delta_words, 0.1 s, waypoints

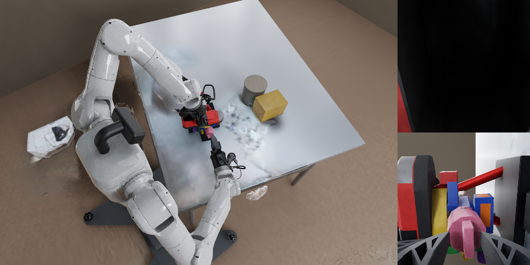R 60 1094 602, -23 0 97, 0 100 0, 29. L 19 1041 680, 27 96 10, -22 -4 98, 64. Camera 1199, 0 86 51, 100 0 0

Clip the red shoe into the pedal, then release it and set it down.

R right 4 up 1 near 20 tipaway 0 open 1 L right 0 tipleft 1 close 40
